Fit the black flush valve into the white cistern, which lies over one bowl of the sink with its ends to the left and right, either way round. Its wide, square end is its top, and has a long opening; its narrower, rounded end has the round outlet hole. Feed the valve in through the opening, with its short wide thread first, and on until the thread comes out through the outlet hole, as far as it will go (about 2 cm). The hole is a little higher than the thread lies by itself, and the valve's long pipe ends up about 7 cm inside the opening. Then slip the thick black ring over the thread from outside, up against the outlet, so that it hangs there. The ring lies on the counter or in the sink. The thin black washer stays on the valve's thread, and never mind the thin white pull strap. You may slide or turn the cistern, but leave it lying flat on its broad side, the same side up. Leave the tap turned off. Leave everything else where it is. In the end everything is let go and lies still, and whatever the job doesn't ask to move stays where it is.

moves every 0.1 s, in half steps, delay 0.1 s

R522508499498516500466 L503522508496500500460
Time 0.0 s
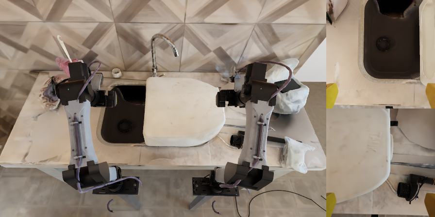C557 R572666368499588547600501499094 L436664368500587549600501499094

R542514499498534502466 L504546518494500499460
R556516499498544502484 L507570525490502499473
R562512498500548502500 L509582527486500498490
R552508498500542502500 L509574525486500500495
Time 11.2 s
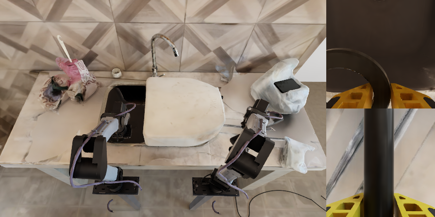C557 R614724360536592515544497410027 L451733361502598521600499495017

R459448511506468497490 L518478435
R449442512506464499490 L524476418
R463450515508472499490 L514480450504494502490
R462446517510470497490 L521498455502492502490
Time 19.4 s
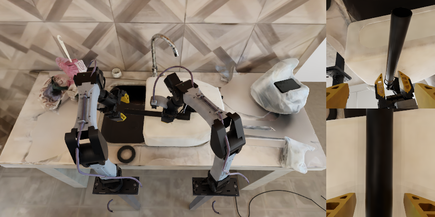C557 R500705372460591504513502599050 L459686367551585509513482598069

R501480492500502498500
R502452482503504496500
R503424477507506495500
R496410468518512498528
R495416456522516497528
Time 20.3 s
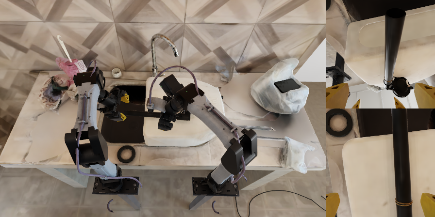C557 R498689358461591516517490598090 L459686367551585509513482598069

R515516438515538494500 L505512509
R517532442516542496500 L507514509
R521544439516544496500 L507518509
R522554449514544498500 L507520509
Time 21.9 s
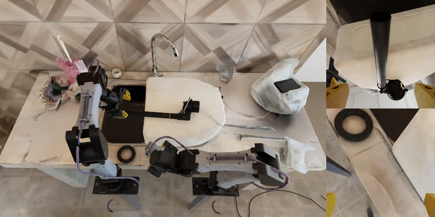C557 R491716324456577546555483582094 L460688371551585513511478597069

R444554505494510515500 L513534508490502499500
R468544502495506507500 L513532506490502499500
R468546506492502503500 L511532505490502499500
R453544514493500507500 L511532507490502501500
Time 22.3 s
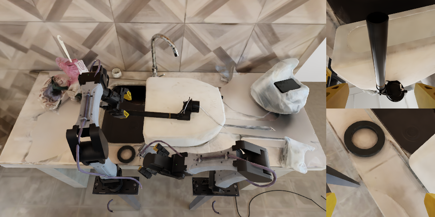C557 R481721324448573545558491581094 L461689372551585513511479597069

R443548515493498507500 L511534509490502501500
R464540517494500501500 L511534507490502501500
R468532518496500500500 L509532505492502501500
R465522524 L508532503492502501500
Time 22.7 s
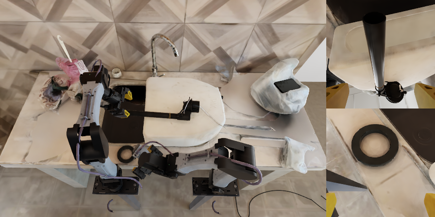C557 R473728325444573540556498583094 L461690374551585513511479597069

R463520527500500502500 L508530503490502501500
R467516524 L508530503490502501500
R470512522502502504500 L508530503490504501500
R474510521 L508528503492504501500
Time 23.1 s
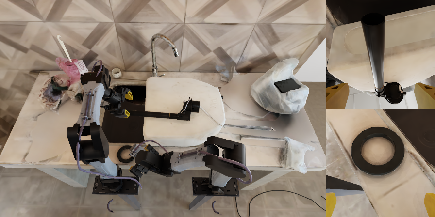C557 R469731327442572538555500584094 L462690374551585513511479597069

R479510523 L508528503492502501500
R481510523502504500500 L508526503492502501500
R479508523 L508528503492502501500
R478508521502502502500 L508528503492504501500
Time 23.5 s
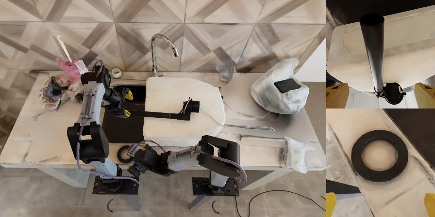C557 R466733328441572537555501584094 L462691374551585512511479597069

R482506518 L506524501492502501500
R488504518 L504520500494502501500
R490500515 L504518500
R490500517 L502514500
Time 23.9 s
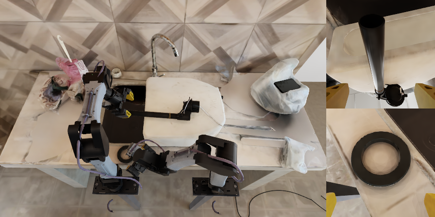C557 R465734328441572537554501584094 L463693374551585510512481597069

R490500517502506502500 L502508500
R492500517502506502500
R495500513
R497500508
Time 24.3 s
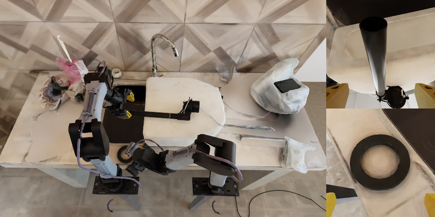C557 R464734329440571537554502584094 L463694374551586509513483598069

R499498508
R501500506
R502500504
hold
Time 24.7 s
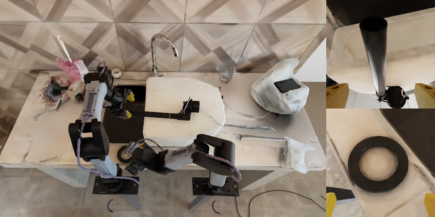C557 R464734330441571538555501584094 L463694374551586509513483598069

hold
hold
hold
R484512504 L512524499
R473522509 L520542498500498500500
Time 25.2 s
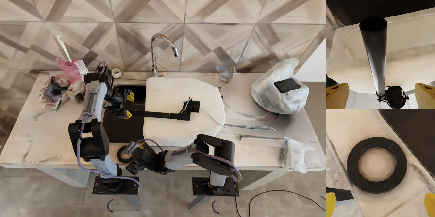C557 R464734330441571539555501583094 L463695375551586509513482598069

R467528512 L525546491
R481518506 L517522490
R483512506 L513512494
R483510506 L512508499
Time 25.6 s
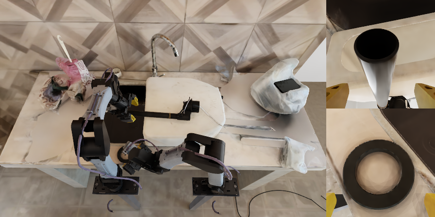C557 R460738332441571539556500583094 L467704374551586507513484598069

R483512508 L514508496
R489514505 L512504497
R488510503 L510500497
R488510503 L508498499
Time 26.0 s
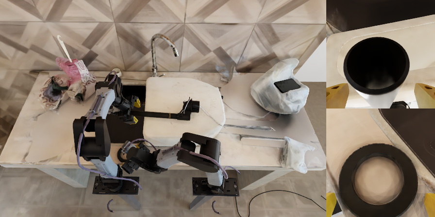C557 R457740333441571540557501582094 L469708375551586507512485598069

R488508503 L508498497
R488510503 L508498499
R490508501 L506496497
R494506499 L502490498
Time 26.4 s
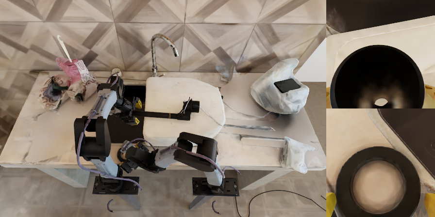C557 R456742335441570540557501582094 L470710374551586507512485598069

R496504497 L500486498
R495502495 L500484500506498499500
R496502497 L500484500506498499500
R496502497 L500484500
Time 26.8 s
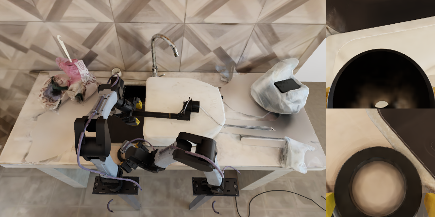C557 R456742335442571540557501582094 L471711374551586507512485598069

R496502497 L500484500
R498500496 L500490500
L500496500
hold
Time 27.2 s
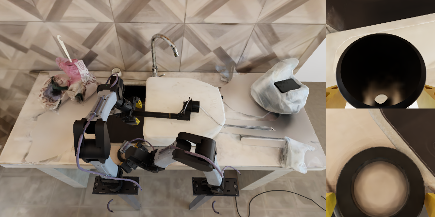C557 R455742334441571539556501583094 L471709374551586509511483598069

hold
R500500500500500500477 L500500500500500500460
R500500500500500500477 L500500500500500500460
R500500500500500500481 L500500500500500500464
